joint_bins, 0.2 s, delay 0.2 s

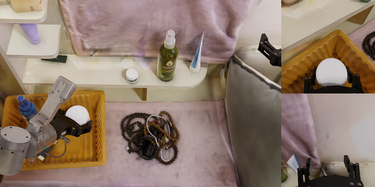R joints 11 8 3 -117 8 53 7, 570 -228 329, 96 12 -26, 13 -99 0, 71. L joints -72 54 117 -85 -85 2 6, 518 233 43, 63 -34 -70, -49 -87 -1, 62. Camera 120 56 894, 49 1 -87, 2 -100 0

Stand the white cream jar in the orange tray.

128 128 128 128 128 128 128 255 128 128 128 128 128 128 128 255
